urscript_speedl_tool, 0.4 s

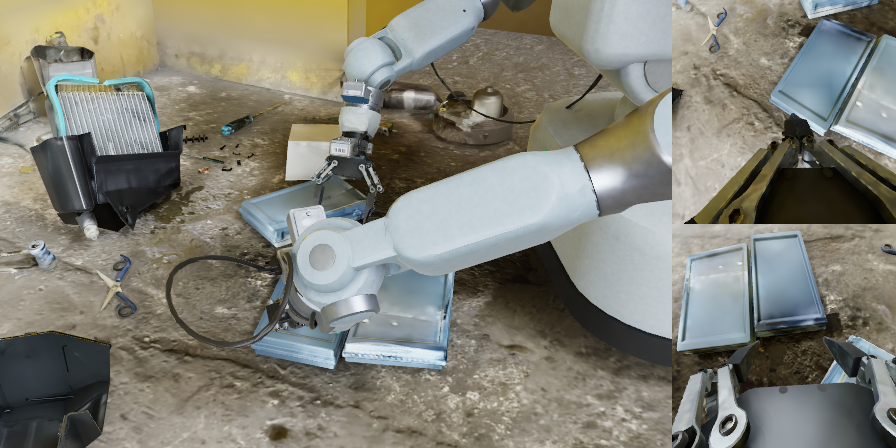R 7 606 1007, -19 82 -54, -95 -1 31, 90. L -68 598 698, -24 78 58, 94 3 35, 0. Camera 691, 0 52 85, 100 0 0

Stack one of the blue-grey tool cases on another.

speedl(in_tool([0.005, 0.006, 0.028, 0.11, -0.05, -0.10]), a=5) # right
rq_move(32) # right
speedl(in_tool([-0.016, -0.004, 0.018, -0.13, -0.09, 0.09]), a=5) # left
rq_move(255) # left
